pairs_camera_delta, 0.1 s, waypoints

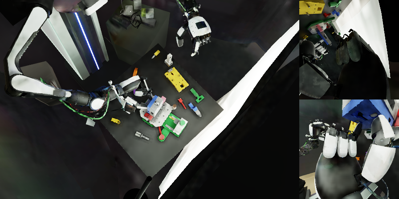R -5 12 1164, 53 53 65, -57 80 -18, 24, tips 37 98 69, 39 48 74, 22 74 5, 36 74 -9, 47 74 -25. L 172 -233 1207, -58 78 26, 67 63 -40, 58, tips 43 -114 77, 41 -30 81, 28 -73 16, 41 -70 3, 56 -67 -11. Camera 1244, 0 -27 -96

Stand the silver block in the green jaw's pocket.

R: position x=+2 y=+1 z=+4 rotation rx=+0.2 ry=+0.2 rz=-0.2 grip=-23 thumb thumb_x=+0 thumb_y=+0 thumb_z=+0 index index_x=+0 index_y=+0 index_z=+0 | L: position x=+0 y=+1 z=+1 rotation rx=+0.5 ry=+0.3 rz=-0.3 grip=+4 thumb thumb_x=+0 thumb_y=+0 thumb_z=+0 index index_x=+0 index_y=-2 index_z=+0
